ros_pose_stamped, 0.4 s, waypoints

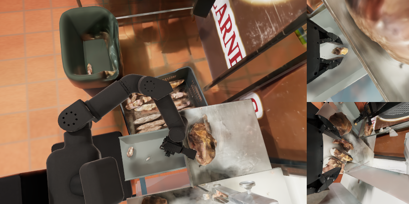R 266 -442 148, 76 30 -58, 37 -93 1, 108. L 404 62 -83, 9 -6 -99, -53 -85 0, 52. Camera 194 59 1148, 13 23 -96, 98 -18 9
right_pose: {position: {x: 0.2661, y: -0.4422, z: 0.1476}, orientation: {x: -0.871, y: -0.171, z: -0.452, w: 0.084}}
right_gripper: {position: 0.1080}
left_pose: {position: {x: 0.4042, y: 0.0618, z: -0.0833}, orientation: {x: 0.960, y: -0.275, z: 0.051, w: 0.014}}
left_gripper: {position: 0.0525}

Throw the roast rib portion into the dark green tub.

left_pose: {position: {x: 0.4040, y: 0.0618, z: -0.0891}, orientation: {x: 0.960, y: -0.274, z: 0.050, w: 0.014}}
left_gripper: {position: 0.0522}
